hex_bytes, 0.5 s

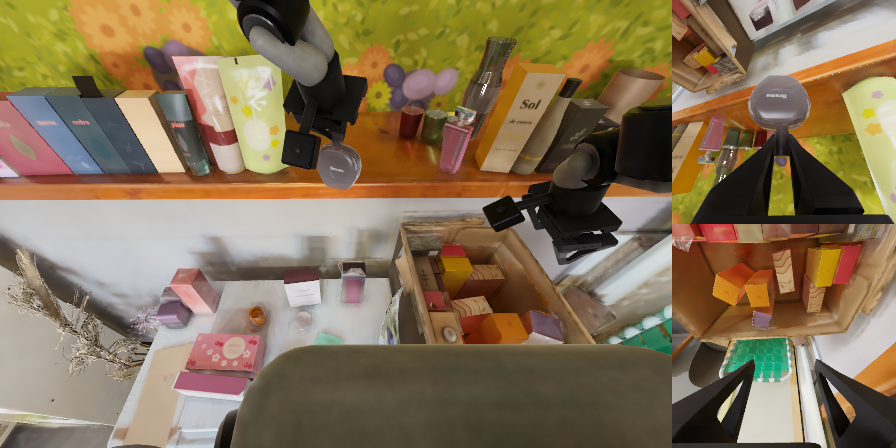R 364 325 272, 30 95 -1, 4 -1 100, 73. L 1 200 398, 19 87 46, -93 0 37, 17. Base. Camera 671, 0 72 69, 100 0 0

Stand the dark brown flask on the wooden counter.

7A06F3A998617BC9A92FB6629628A06DD80A610FBA800800800
